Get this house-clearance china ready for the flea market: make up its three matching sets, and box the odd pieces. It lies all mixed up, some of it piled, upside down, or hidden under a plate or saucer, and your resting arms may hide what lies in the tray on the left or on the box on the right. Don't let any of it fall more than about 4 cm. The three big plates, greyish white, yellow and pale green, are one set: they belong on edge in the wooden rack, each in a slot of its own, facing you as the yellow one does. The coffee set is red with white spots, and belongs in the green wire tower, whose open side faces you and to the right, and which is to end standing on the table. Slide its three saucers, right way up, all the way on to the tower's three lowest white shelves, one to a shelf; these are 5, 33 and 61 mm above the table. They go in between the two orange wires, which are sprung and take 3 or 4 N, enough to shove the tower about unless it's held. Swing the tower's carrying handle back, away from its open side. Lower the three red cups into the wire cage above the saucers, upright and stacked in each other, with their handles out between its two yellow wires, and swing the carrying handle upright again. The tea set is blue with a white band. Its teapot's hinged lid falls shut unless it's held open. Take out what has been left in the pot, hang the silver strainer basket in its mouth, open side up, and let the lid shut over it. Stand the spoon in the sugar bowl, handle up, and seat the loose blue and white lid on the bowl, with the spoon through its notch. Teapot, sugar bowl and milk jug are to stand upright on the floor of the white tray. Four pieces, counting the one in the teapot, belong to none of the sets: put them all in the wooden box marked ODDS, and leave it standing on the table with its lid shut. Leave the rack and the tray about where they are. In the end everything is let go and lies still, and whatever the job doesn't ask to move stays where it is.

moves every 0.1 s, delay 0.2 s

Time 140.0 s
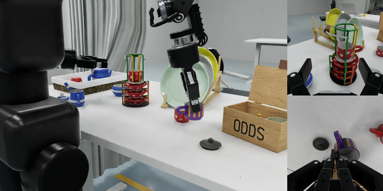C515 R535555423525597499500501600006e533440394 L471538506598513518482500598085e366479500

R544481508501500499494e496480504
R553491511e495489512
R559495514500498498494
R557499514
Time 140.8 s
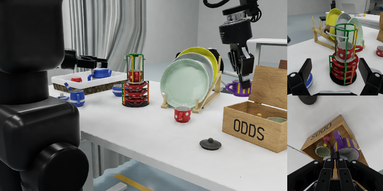C515 R568544430526597500498501600006e532434396 L471538506598513518482500598085e366479500

R509508503
R501504501
R499502499
hold
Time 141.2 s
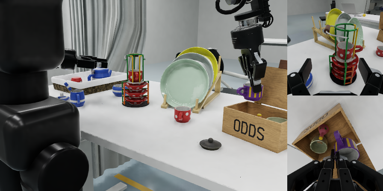C515 R577547432526596501497500600006e531440401 L471538506598513518482500598085e366479500

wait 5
R499510500
R499520500
R497526500
R498527501
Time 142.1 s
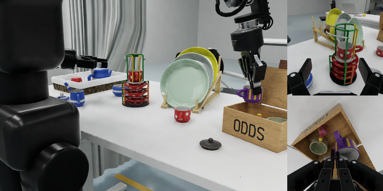C515 R577550432526596500497500600006e531442402 L471538506598513518482500598085e366479500

R498527501
R498527500
R497525500
R498522500
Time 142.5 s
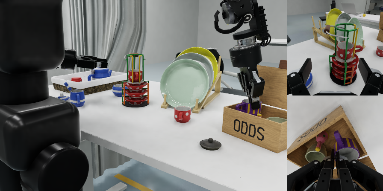C515 R577560432526596500497500600006e529452404 L471538506598513518482500598085e366479500

R498516500
R498512501
R498506501500500501514
R499503501500500501511
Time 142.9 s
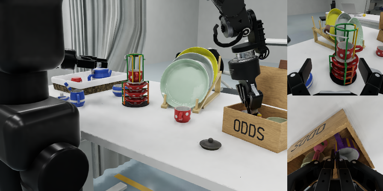C515 R576567431526596500497501600006e527460405 L471538506598513518482500598085e366479500

R500500500500500500509
hold
hold
R502499500
